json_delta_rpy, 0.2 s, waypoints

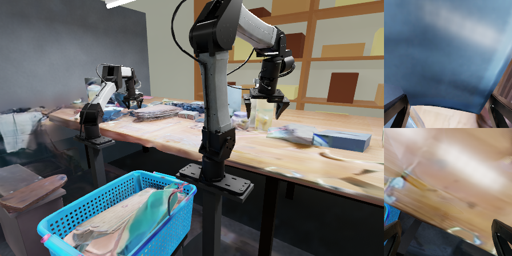R 275 -355 156, 21 13 -97, 50 -87 -1, 98. L 462 583 62, 15 4 -99, 31 -95 1, 86. Camera -457 -561 316, 78 55 -28, 58 -82 -1

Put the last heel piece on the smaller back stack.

{"right": {"position": {"x": 0.1, "y": 0.0, "z": 0.1}, "rotation": {"roll": -0.4, "pitch": -0.3, "yaw": 0.0}, "grip": 1.00}, "left": {"position": {"x": -1.0, "y": 0.3, "z": -0.7}, "rotation": {"roll": -0.3, "pitch": -0.3, "yaw": 0.2}, "grip": 1.00}}
